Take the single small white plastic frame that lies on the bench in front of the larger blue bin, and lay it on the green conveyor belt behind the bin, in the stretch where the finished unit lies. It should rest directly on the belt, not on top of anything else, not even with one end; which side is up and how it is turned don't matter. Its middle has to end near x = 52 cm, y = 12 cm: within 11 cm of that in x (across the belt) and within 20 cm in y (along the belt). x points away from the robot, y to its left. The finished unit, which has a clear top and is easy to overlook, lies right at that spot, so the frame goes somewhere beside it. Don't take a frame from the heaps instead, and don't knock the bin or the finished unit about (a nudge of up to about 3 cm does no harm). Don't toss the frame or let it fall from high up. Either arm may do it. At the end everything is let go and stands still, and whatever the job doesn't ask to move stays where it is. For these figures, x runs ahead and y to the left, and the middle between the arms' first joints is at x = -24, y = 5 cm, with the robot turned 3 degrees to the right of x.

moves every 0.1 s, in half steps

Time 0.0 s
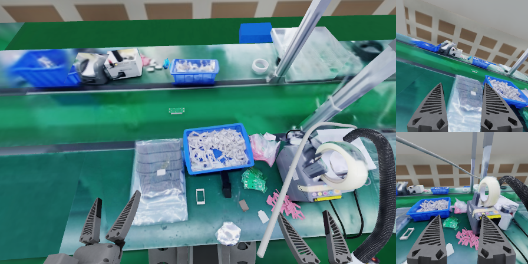C564 R571629254498535594600501502119e551567097 L442631265500538593594468513119e459587103

L511502502499508504500
L521504501496518507500
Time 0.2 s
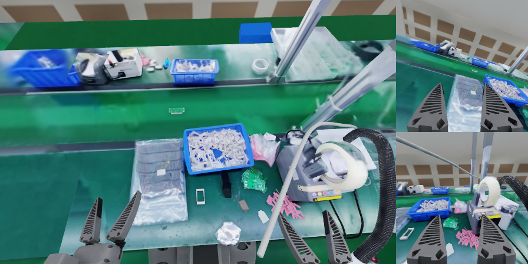C564 R571629254498535594600501502119e551567097 L443632265502538592595470510119e456587103

L535506502493528512500e411518507
L547504505493534514500e392524514
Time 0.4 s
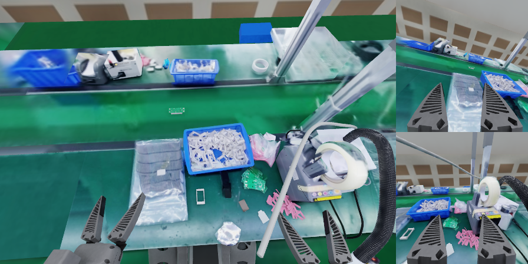C564 R571629254498535594600501502119e551567097 L446632265510541591597474501119e449589103

L551508506494538516500
L551508506494538516500
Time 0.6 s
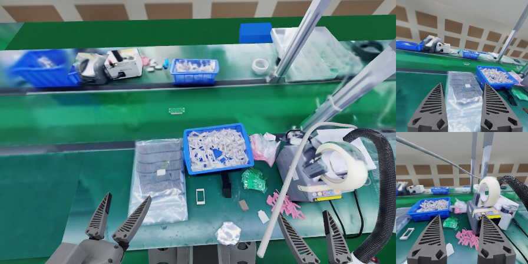C564 R571629254498535594600501502119e551567097 L450634266519545588597480490119e439592106

L549508507492538516494
L551508506491538514494
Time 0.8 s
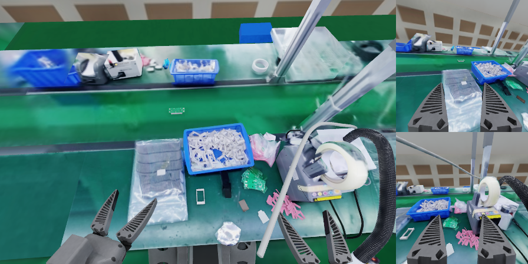C564 R571629254498535594600501502119e551567097 L454635266525548584597483481116e433595110

L549508507494538516495e399528568
L547510505494538516500e397516574
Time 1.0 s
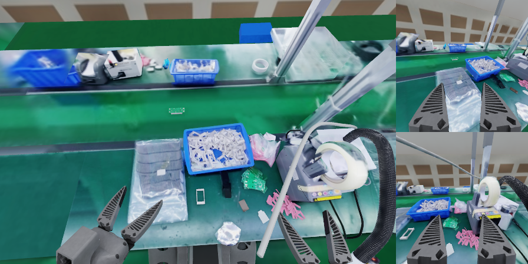C564 R571629254498535594600501502119e551567097 L460636266535552578593488466112e421599118

L544516504492538516500
L542516504492538516500
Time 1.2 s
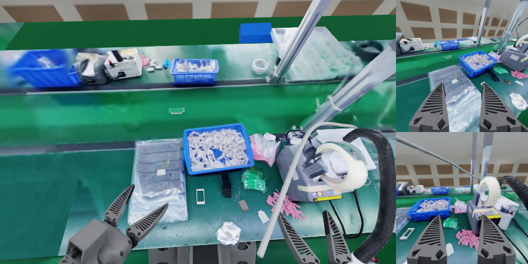C564 R571629254498535594600501502119e551567097 L464638266542557571588492454111e412600126

L543516506494536518495
L541518507494536518495
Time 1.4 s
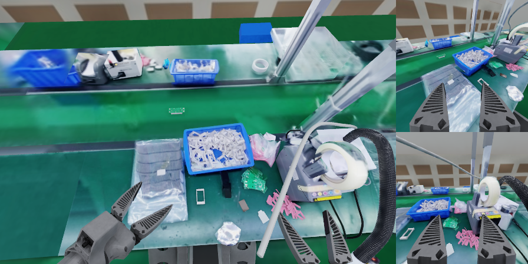C564 R571629254498535594600501502119e551567097 L469640267547561564583496444108e403600136

L544520502492538516500e409466610
L538518505492536518500e413450618
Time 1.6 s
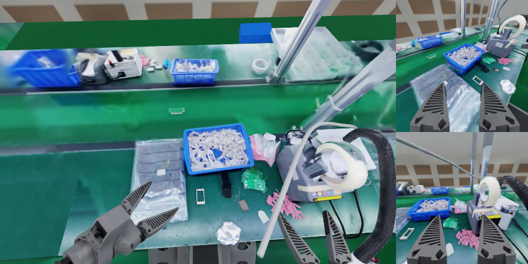C564 R571629254498535594600501502119e551567097 L474641266552565555574497433106e395597147

L533522508495536520500
L533522508495536520500
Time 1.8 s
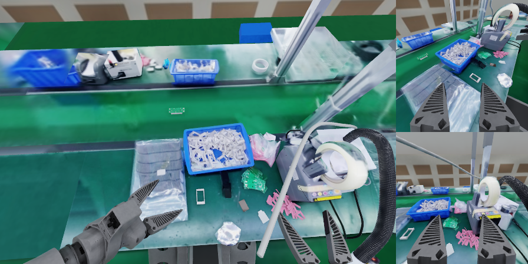C564 R571629254498535594600501502119e551567097 L478644266554570547566499425106e388592159

L535518508494536518494
L531516511494536518494
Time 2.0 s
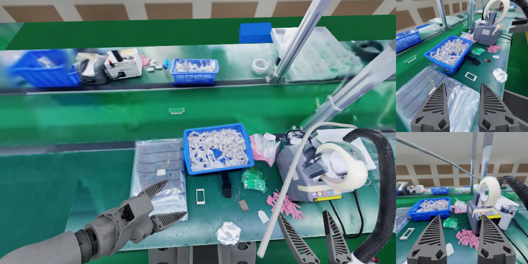C564 R571629254498535594600501502119e551567097 L483647265556574537555500417102e385587171

L530518513494536518495e472410630
L532512521498536517500e484408631
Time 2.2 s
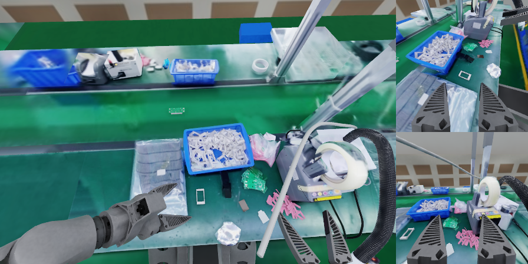C564 R571629254498535594600501502119e551567097 L488652263556579525543498410099e383580184

L518506533502530518500
L519496535503526514500
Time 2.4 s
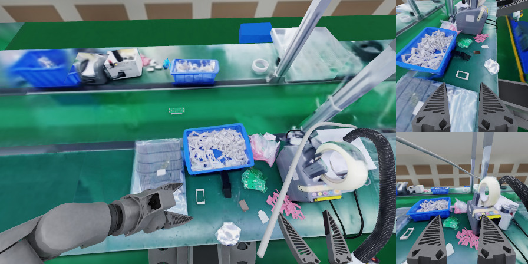C564 R571629254498535594600501502119e551567097 L490654264554582518533499406099e383575195

L517492535502520510500
L509488527503510505500
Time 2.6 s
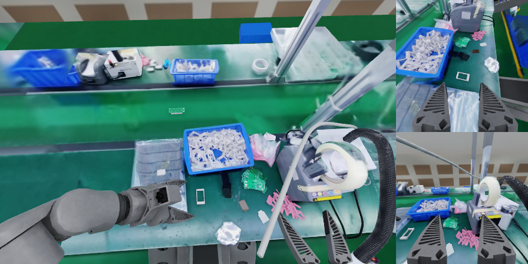C564 R571629254498535594600501502119e551567097 L492654266553584515527500404099e384574202

L509490520503508503500
L510506506499510504500
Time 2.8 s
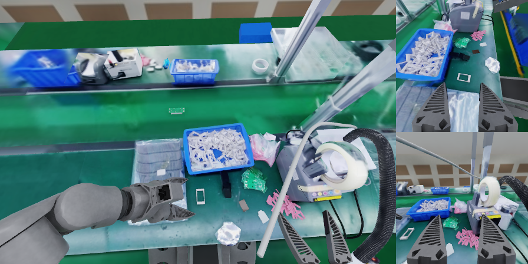C564 R571629254498535594600501502119e551567097 L493654267552584513524500403099e385574205

L512504507499510504500
L511500510499510504500e509484537
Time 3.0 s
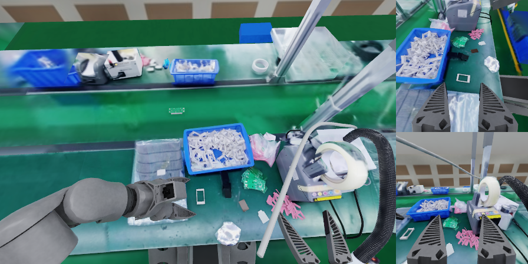C564 R571629254498535594600501502119e551567097 L494656266551585510520499402099e386573208

L508500508499508504500e508482535
L510494514501508504500
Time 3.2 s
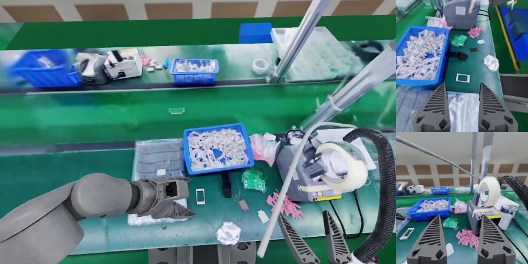C564 R571629254498535594600501502119e551567097 L494656267550586508518499402099e387572212

L512498507500508502500
L510498506500506502500
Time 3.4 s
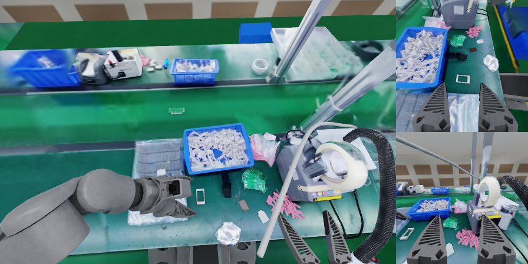C564 R571629254498535594600501502119e551567097 L495656267549587507515499401099e388572214

L505498505
L503498503
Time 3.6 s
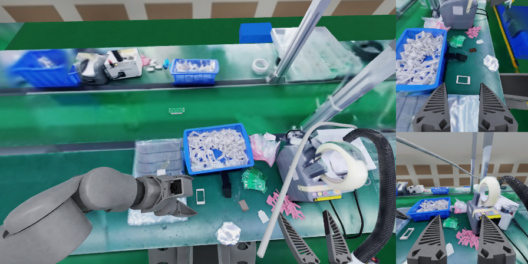C564 R571629254498535594600501502119e551567097 L496656268549587506514499401099e389572215

hold
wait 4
L515520501500508500495
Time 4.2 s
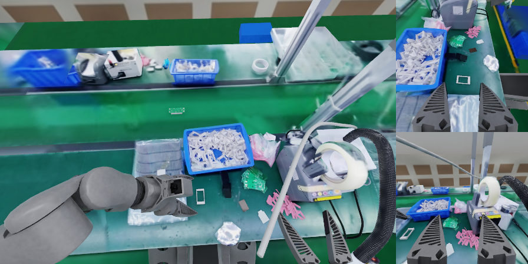C564 R571629254498535594600501502119e551567097 L496657268549587506513499401098e389572216

L531540501500516500495
L538538503501512498490
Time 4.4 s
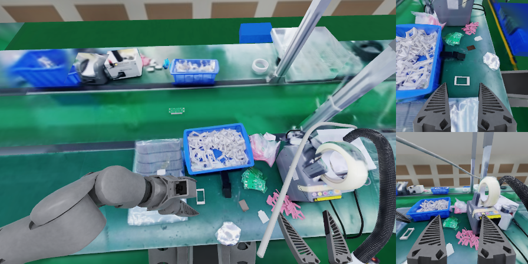C564 R571629254498535594600501502119e551567097 L499662267549587503508499400092e391574218

L533530508501506498490
L522522505501502498490
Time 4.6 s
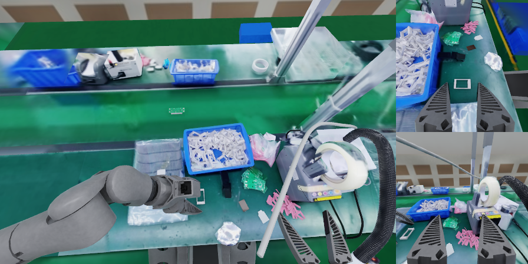C564 R571629254498535594600501502119e551567097 L501665268549587502507499400083e393576220

L517514502501500498490
L509506502500500500490
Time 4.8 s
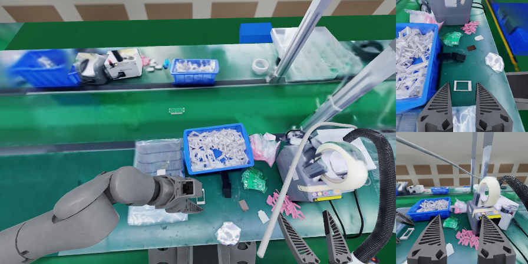C564 R571629254498535594600501502119e551567097 L503666268550587502507499400075e393577220

L504504501500500500490
L501500504500500500490
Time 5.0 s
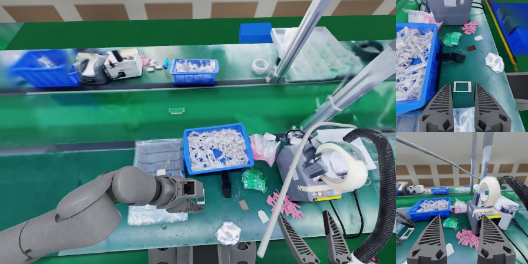C564 R571629254498535594600501502119e551567097 L503666268550587502507499400066e394577221

L499500502500500500490
L500500500500500500490
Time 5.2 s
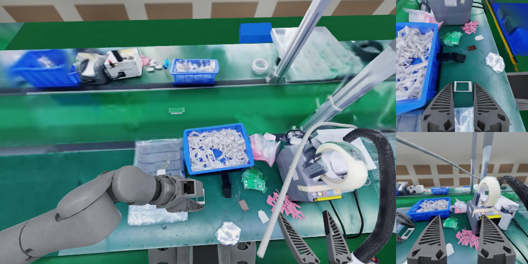C564 R571629254498535594600501502119e551567097 L503666268549587502507499400058e394577221

L500500500500500500490
L500500500500500500490
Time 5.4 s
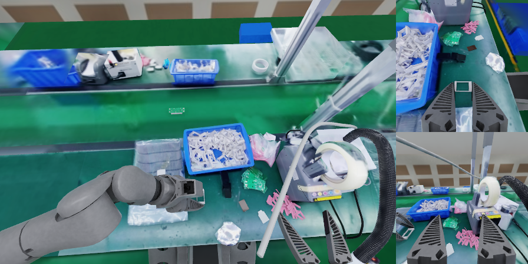C564 R571629254498535594600501502119e551567097 L503666268549587502507499400052e394577221

L500500500500500500490
L500500500500500500490
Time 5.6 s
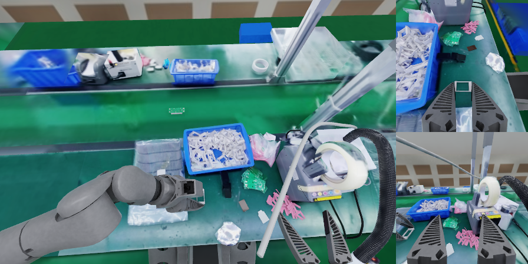C564 R571629254498535594600501502119e551567097 L503666268549587502507499400050e394577221

L500500500500500500495
L500500500500500500495
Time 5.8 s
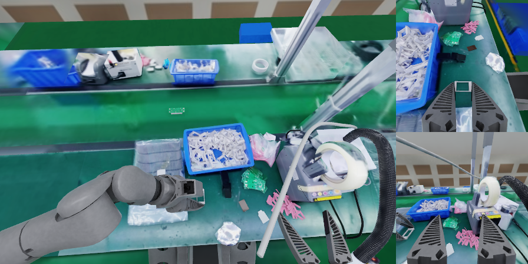C564 R571629254498535594600501502119e551567097 L503666268549587502507499400050e394577221

L500470500500500500495
L500440500500500500505
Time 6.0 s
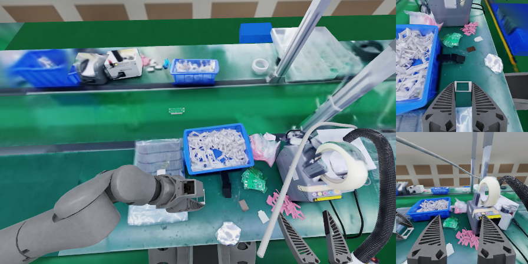C564 R571629254498535594600501502119e551567097 L503663268550587502507498400050e394576221

L490414502
L478406501
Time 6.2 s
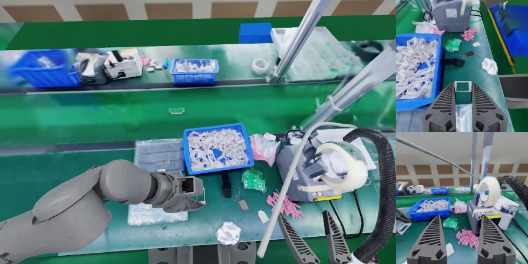C564 R571629254498535594600501502119e551567097 L502654268550587502506498400050e393573221

L482442502
L490482502
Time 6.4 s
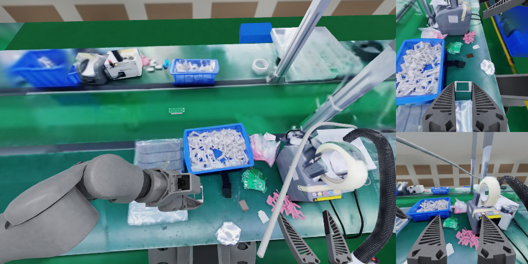C564 R571629254498535594600501502119e551567097 L501649268550587503507499400050e392570221

hold
hold
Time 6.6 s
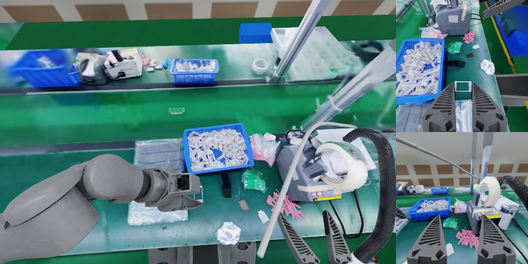C564 R571629254498535594600501502119e551567097 L500649268549587503507499400050e391570221

hold
hold
hold
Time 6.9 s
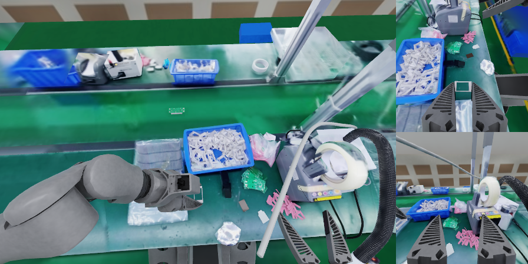C564 R571629254498535594600501502119e551567097 L500649268550587502507499400050e391570220

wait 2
L476488504500492500500
L452478505500484500500
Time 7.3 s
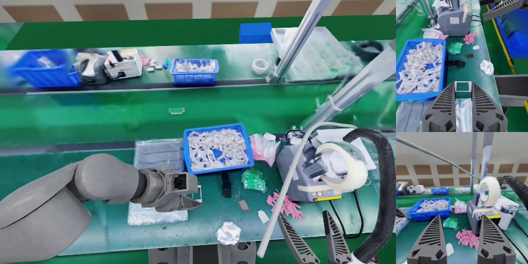C564 R571629254498535594600501502119e551567097 L498646269550586504510499401050e390568218

L437486519500478500500
L435492530500476502500
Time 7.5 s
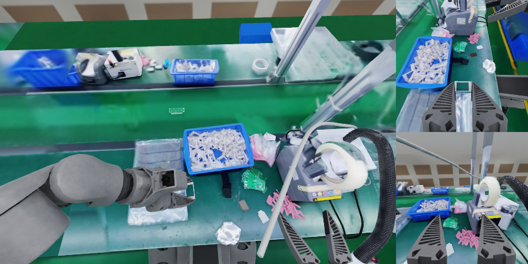C564 R571629254498535594600501502119e551567097 L492644271550586508518499402050e387567214

L437494538499478502500
L445496546498480500500e489476482
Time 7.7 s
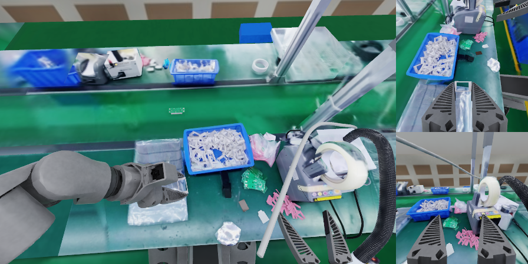C564 R571629254498535594600501502119e551567097 L486643275549587511525499403050e385565211

L450496557500480500500e494478493
L454492567502480501500
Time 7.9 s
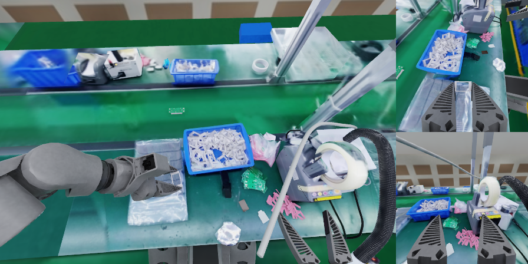C564 R571629254498535594600501502119e551567097 L481643280547587514531499405050e385563210

L461494567500482500500
L465496568500484500500
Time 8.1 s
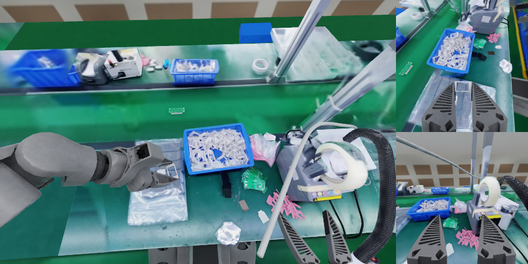C564 R571629254498535594600501502119e551567097 L478642285547587517536498407050e385563211

L467498570502484500500
L470500571502484500500
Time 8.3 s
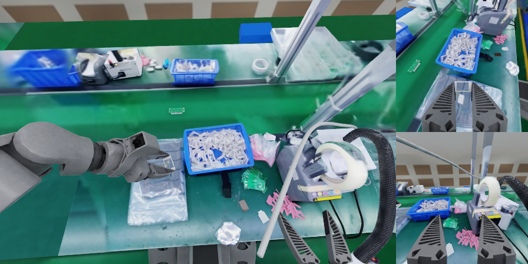C564 R571629254498535594600501502119e551567097 L474642293546587520542499409050e386563213

L470506571500484500500
L472506573500484500500
